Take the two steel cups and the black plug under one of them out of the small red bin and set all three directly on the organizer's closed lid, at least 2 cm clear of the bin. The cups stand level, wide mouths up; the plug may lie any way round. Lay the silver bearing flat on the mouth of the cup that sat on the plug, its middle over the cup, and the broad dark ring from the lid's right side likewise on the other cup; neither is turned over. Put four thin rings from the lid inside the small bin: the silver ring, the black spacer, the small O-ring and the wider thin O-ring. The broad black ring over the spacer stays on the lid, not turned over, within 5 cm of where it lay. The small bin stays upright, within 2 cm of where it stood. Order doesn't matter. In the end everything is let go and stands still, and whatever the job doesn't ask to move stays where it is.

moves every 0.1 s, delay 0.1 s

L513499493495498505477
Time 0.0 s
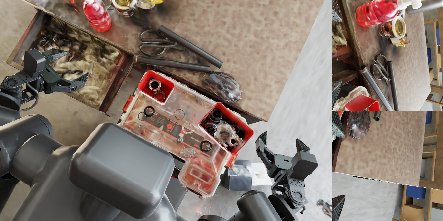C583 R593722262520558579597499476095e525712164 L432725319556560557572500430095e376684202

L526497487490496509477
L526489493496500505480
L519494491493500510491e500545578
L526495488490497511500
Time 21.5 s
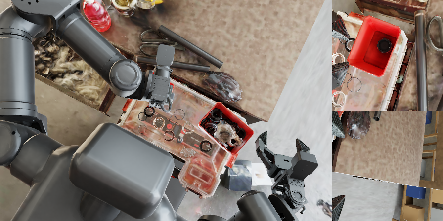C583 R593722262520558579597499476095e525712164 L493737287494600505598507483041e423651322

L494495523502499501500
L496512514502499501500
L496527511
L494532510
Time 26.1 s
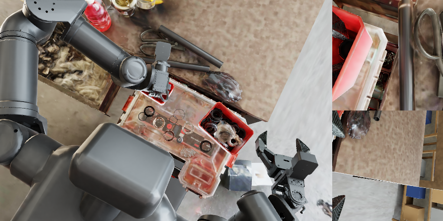C583 R593722262520558579597499476095e525712164 L490762302492599509598510485041e423657321

L502499504
L502498504501499501500
L502499504
L503499504
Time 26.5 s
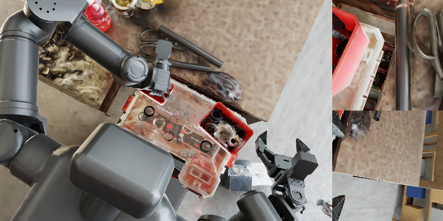C583 R593722262520558579597499476095e525712164 L490762304491599510598511486041e424657321

L501500502
L501501501
hold
hold
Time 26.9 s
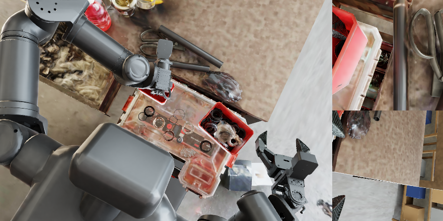C583 R593722262520558579597499476095e525712164 L491762304491599511598511486041e425657321

hold
hold
L500500500500500500495
L500500500500500500495
L500500500500500500495
L500500500500500500506
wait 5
L500495500
L501491499
L502473497
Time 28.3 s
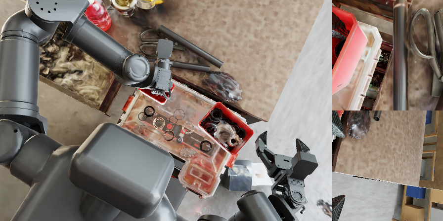C583 R593722262520558579597499476095e525712164 L491761304490599511598511486041e425656321

L504458496
L507447498
L506444499
L513460489501498499500
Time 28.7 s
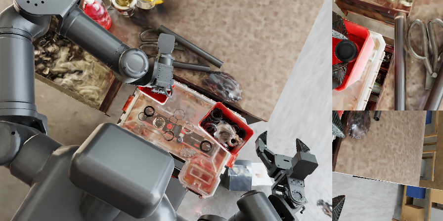C583 R593722262520558579597499476095e525712164 L491745303489599510598512486041e424650322

L521477479501497499500
L520486472499498500500
L524492478499497499500
L530498482500496499500
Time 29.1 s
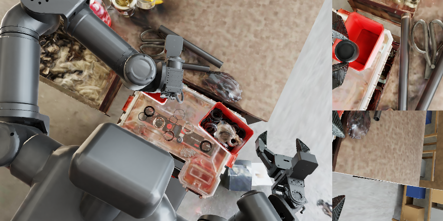C583 R593722262520558579597499476095e525712164 L499736296490599510599511491041e431648321

L532500485500495500500
L532507491500496500500
L532513498500496500500
L528515500500496501500
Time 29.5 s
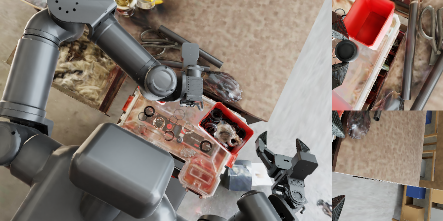C583 R593722262520558579597499476095e525712164 L512738291490599510599510497041e444651318

L516523499e513524491
L506532499e503529494
L498536496
L499523497
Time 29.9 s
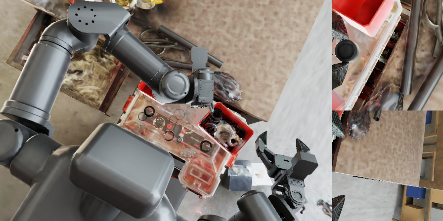C583 R593722262520558579597499476095e525712164 L518748292489599510599511500041e450659315

L499517499
L500517500
L498517499
L499514499
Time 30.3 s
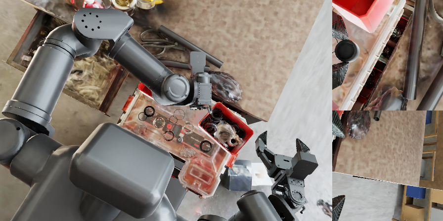C583 R593722262520558579597499476095e525712164 L518755291489599509599511500040e451663314

L500511499e498511497
L500509499e497511498
L499507498
L499505500
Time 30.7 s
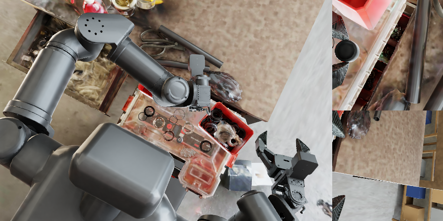C583 R593722262520558579597499476095e525712164 L518760291489599509599511500040e451667312

L500504500
L500505500
L500505500
L500504499
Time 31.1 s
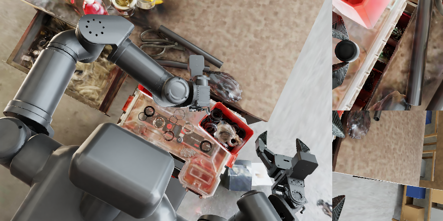C583 R593722262520558579597499476095e525712164 L518762291489599509599511500040e451668312

hold
hold
hold
hold
L499500499500500500514
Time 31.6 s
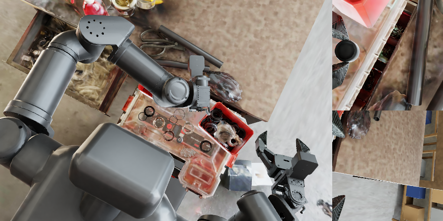C583 R593722262520558579597499476095e525712164 L519763291489599509599511500040e451669312

L499499499500500500510
L498485498500500500507
L499470497
L496474485499505498500
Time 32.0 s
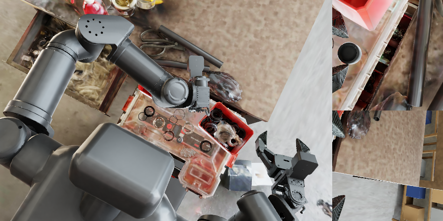C583 R593722262520558579597499476095e525712164 L518760290488599509599512500050e451668312

L491486473498509498500
L487494470497509499500
L487497472498509499500
L484499470498510498500
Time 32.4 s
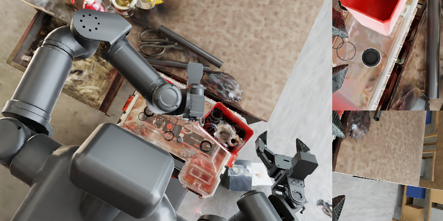C583 R593722262520558579597499476095e525712164 L515754282491599508599510491050e449665314

L483500469498511498500
L477501474497511499500e494494504
L472501477497511499500e489491507
L470500482498511499500
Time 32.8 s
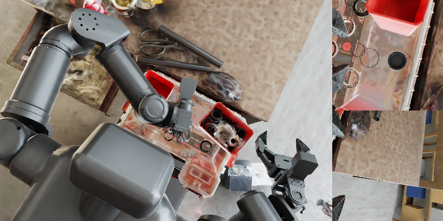C583 R593722262520558579597499476095e525712164 L507755269495600505596506474050e446665315

L468500486498511499500
L467500492498510499500
L470500495498508499500
L478499497499506499500e490485506
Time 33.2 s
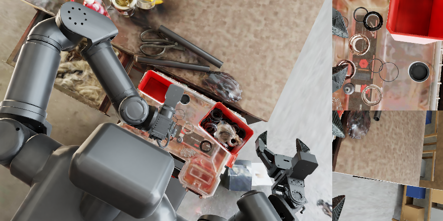C583 R593722262520558579597499476095e525712164 L495755264498600502592503460050e439662318

L483501497499505499500e495485505
L485502500500504500500
L485503499500504500500
L489502499499503500500
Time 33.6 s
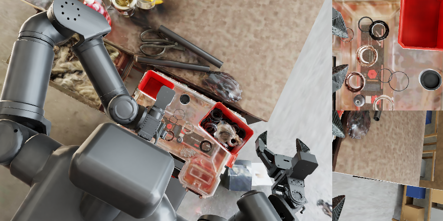C583 R593722262520558579597499476095e525712164 L488757263499600501589501454050e435659319

L490501499499502500500
L493501500
L493501499500502500500
L495500499e500494501
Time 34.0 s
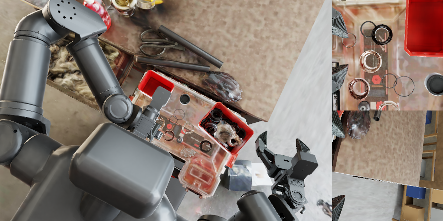C583 R593722262520558579597499476095e525712164 L485758262499600500588501452050e433658320

L495500499500502499500
L494500499
L495500499500502500500
L498499500
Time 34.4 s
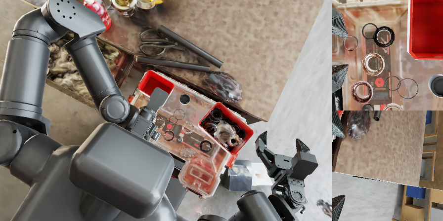C583 R593722262520558579597499476095e525712164 L482758262500600500586500450050e432657320

hold
hold
hold
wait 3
L500502500500500500466
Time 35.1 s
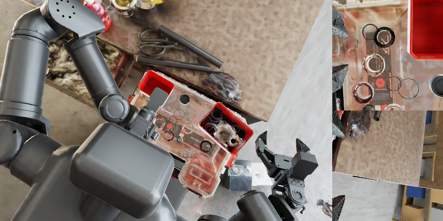C583 R593722262520558579597499476095e525712164 L482758262500600500586500449050e432657320

L500504499500499500466
L500506499500499500474
L500505500500500500490
L500504500
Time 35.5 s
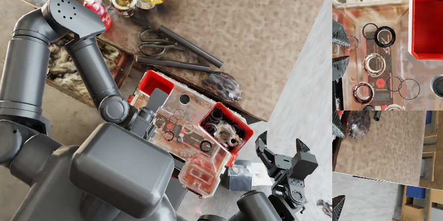C583 R593722262520558579597499476095e525712164 L482759261500600500586500449019e432657320

L500505500
L500506500
L500507500
L500507500
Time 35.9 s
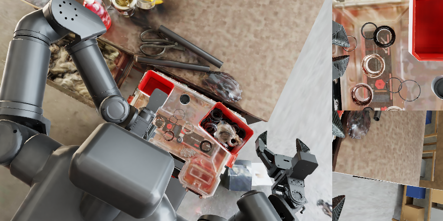C583 R593722262520558579597499476095e525712164 L482761262500600500586500449016e433658320

L500504500
L500504500
L500505500
L500504500
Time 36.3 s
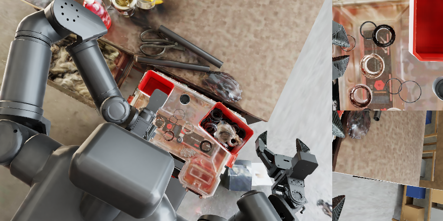C583 R593722262520558579597499476095e525712164 L482763262500600500586500449016e433659320

L500504500
L500506499
L500504499
L500502500
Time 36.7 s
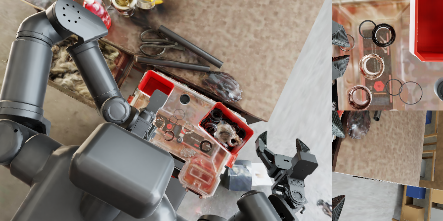C583 R593722262520558579597499476095e525712164 L482764262500600500586500449016e433660319

L500500500
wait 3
L500500500500500500484
L500500500500500500484
L500501500500500500490
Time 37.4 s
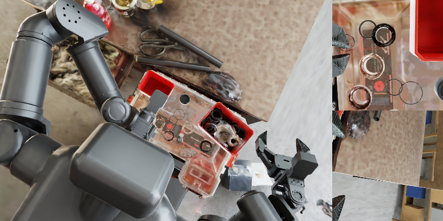C583 R593722262520558579597499476095e525712164 L482764262500600500586500449011e433660319

hold
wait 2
L499485500
L499470500
L504455502
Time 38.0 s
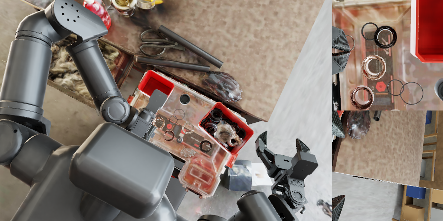C583 R593722262520558579597499476095e525712164 L481760261499600500586501449003e432658320

L504449505
L509455520
L513464535
L515478543
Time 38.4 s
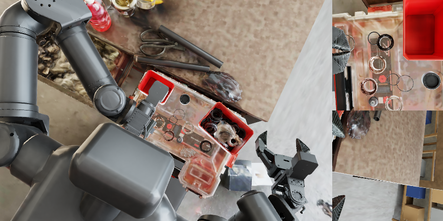C583 R593722262520558579597499476095e525712164 L482743265499600499585501448003e426648322

L515488542
L511493537
L511493537e485498499
L511494537e487501499
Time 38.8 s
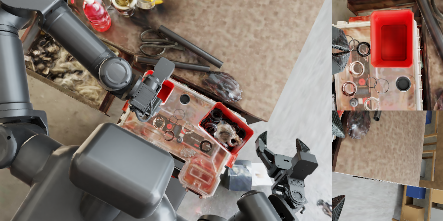C583 R593722262520558579597499476095e525712164 L486738281500600500585500448003e418641322

L511495535
L510500535
L511504537
L509506534
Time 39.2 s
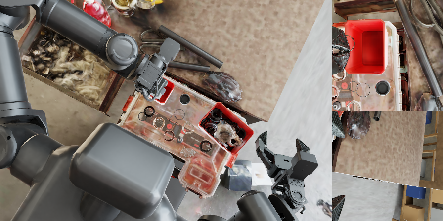C583 R593722262520558579597499476095e525712164 L490737295500600500586500448003e415641322

L505518521
L502530509e505521500
L499533502e504524500
L500521499
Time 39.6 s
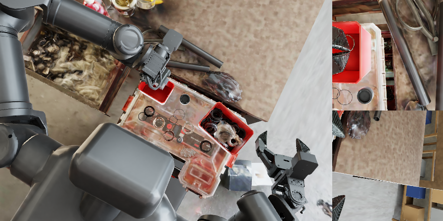C583 R593722262520558579597499476095e525712164 L492746303500600501586500449003e417645322

L501516499
L500517500
L499518500
L499514500
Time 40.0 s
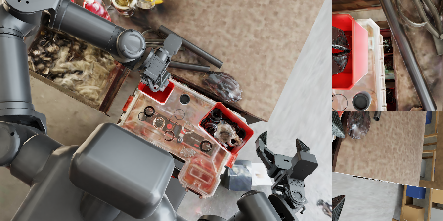C583 R593722262520558579597499476095e525712164 L492753303500600500586500449003e418650322

L500511500
L500509500
L500507500e499509499
L500506500e499509499
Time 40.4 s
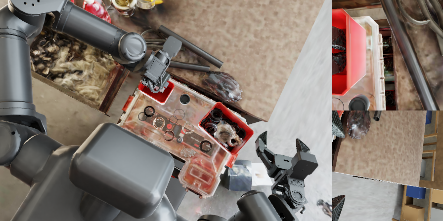C583 R593722262520558579597499476095e525712164 L492757303500600500586500449003e419652322

L500506500
L500505501
L501505500
L501504500
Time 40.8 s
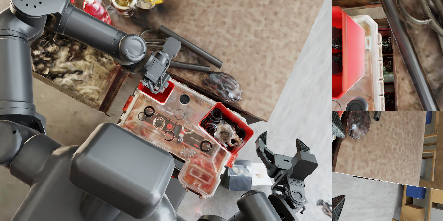C583 R593722262520558579597499476095e525712164 L492759303500600500586500449003e419654321

L500503500
hold
hold
hold
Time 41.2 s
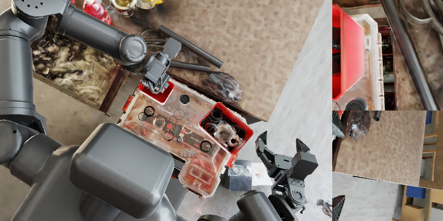C583 R593722262520558579597499476095e525712164 L492760303500600500586500449003e419654321

hold
L500499500500500500514
L500498500500500500514
L500483500500500500511
L500467500500500500505
L502452500
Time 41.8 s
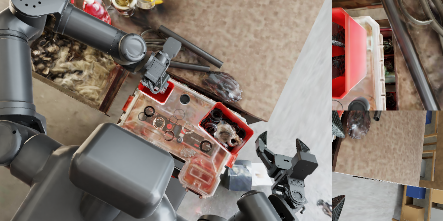C583 R593722262520558579597499476095e525712164 L492756302499600500586501449014e418653321

L501446498
L496456484502506498500
L491469471503512497500
L487486464503513497500
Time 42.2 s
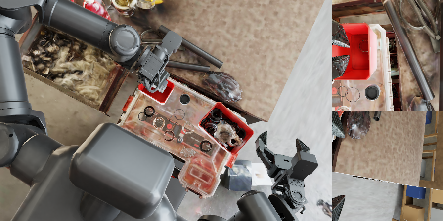C583 R593722262520558579597499476095e525712164 L491739298501600501583500445015e414645322

L487495467503511497500
L485500465502511498500
L485504465502512498500
L485508464502513498500
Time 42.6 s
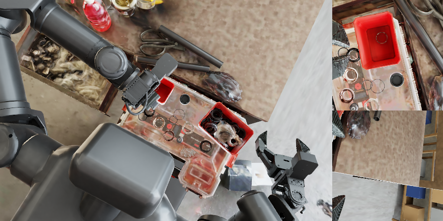C583 R593722262520558579597499476095e525712164 L486736285506600506573500431015e412645321

L487508469501511499500e510497501
L490518478500506500500e513500501
L494528490
L493532490500501501500
